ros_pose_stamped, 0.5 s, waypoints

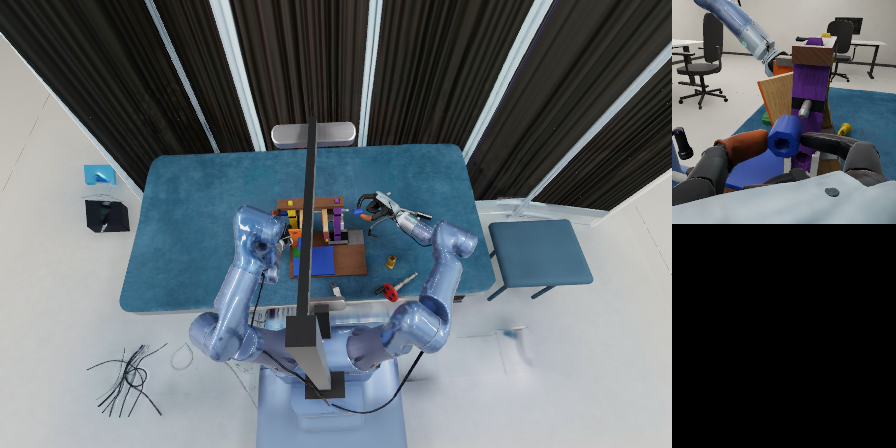R 449 -132 221, -28 96 -4, 96 28 3, 24, tips 3 102 109, -8 123 134, -13 79 74, -29 85 66, -47 88 59. L 464 156 230, 91 3 42, 41 15 -90, 14, tips -4 105 107, 14 121 132, 23 76 91, 36 82 75, 55 87 71. Camera -157 -29 1265, 47 -2 -88, -5 -100 -1
right_pose: {position: {x: 0.4489, y: -0.1323, z: 0.2206}, orientation: {x: -0.423, y: -0.583, z: -0.424, w: 0.549}}
right_gripper: {position: 0.0236}
right_thumb: {thumb_x: 0.0032, thumb_y: 0.1020, thumb_z: 0.1090}
right_index: {index_x: -0.0083, index_y: 0.1232, index_z: 0.1339}
right_middle: {middle_x: -0.0128, middle_y: 0.0786, middle_z: 0.0738}
right_ring: {ring_x: -0.0290, ring_y: 0.0846, ring_z: 0.0659}
right_little: {little_x: -0.0466, little_y: 0.0876, little_z: 0.0589}
left_pose: {position: {x: 0.4644, y: 0.1557, z: 0.2299}, orientation: {x: -0.360, y: 0.400, z: -0.546, w: 0.643}}
left_gripper: {position: 0.0139}
left_thumb: {thumb_x: -0.0035, thumb_y: 0.1047, thumb_z: 0.1066}
left_index: {index_x: 0.0144, index_y: 0.1214, index_z: 0.1323}
left_middle: {middle_x: 0.0228, middle_y: 0.0757, middle_z: 0.0914}
left_ring: {ring_x: 0.0364, ring_y: 0.0816, ring_z: 0.0755}
left_little: {little_x: 0.0548, little_y: 0.0874, little_z: 0.0714}

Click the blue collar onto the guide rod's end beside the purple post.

right_pose: {position: {x: 0.4550, y: -0.1263, z: 0.2243}, orientation: {x: -0.432, y: -0.559, z: -0.431, w: 0.561}}
right_gripper: {position: 0.0000}
right_thumb: {thumb_x: 0.0032, thumb_y: 0.1019, thumb_z: 0.1092}
right_ring: {ring_x: -0.0289, ring_y: 0.0846, ring_z: 0.0658}
right_little: {little_x: -0.0466, little_y: 0.0876, little_z: 0.0588}
left_pose: {position: {x: 0.4644, y: 0.1487, z: 0.2298}, orientation: {x: -0.357, y: 0.402, z: -0.552, w: 0.637}}
left_gripper: {position: 0.0000}
left_thumb: {thumb_x: -0.0034, thumb_y: 0.1044, thumb_z: 0.1073}
